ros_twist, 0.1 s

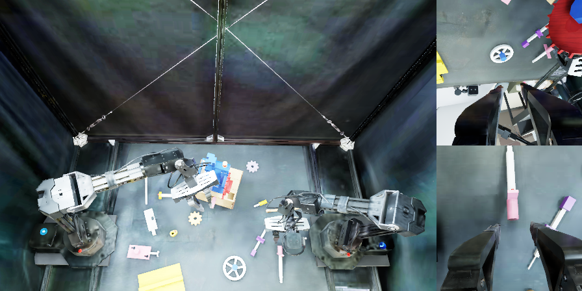R -12 -247 74, -49 1 -87, -1 100 2, 35. L 68 30 233, -35 -38 -85, 36 -90 25, 20. Camera -214 21 1231, 45 -3 -89, 0 -100 3

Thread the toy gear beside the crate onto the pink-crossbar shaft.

right_twist: {linear: {x: -0.001, y: 0.003, z: -0.001}, angular: {x: 0.00, y: 0.00, z: 0.00}}
right_gripper: {position: 0.036}
left_twist: {linear: {x: 0.000, y: 0.000, z: 0.000}, angular: {x: 0.00, y: 0.00, z: 0.00}}
left_gripper: {position: 0.020}
